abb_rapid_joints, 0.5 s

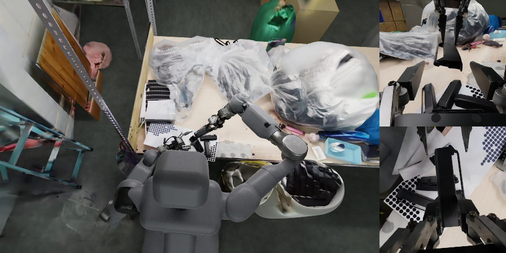R joints 37 42 -76 85 33 9 -71, 480 -108 184, -15 48 -87, 80 58 18, 23. L joints 70 -65 -10 -111 -13 -3 30, 436 -30 168, 58 -82 -1, -81 -57 -12, 65. Camera -109 -20 1342, 46 2 -89, 9 -100 2
T_ROB_R: MoveAbsJ [37.0,41.9,-75.8,84.8,33.0,8.7,-70.9], vmax, fine, tool0;
T_ROB_R: g_MoveTo 23.4;
T_ROB_L: MoveAbsJ [69.9,-65.0,-10.2,-111.2,-12.8,-2.6,30.0], vmax, fine, tool0;
T_ROB_L: g_MoveTo 65.2;

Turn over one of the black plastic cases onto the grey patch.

T_ROB_R: g_MoveTo 13.0;
T_ROB_L: MoveAbsJ [68.0,-66.6,-8.7,-110.0,-11.6,-1.7,29.4], vmax, fine, tool0;
T_ROB_L: g_MoveTo 64.9;
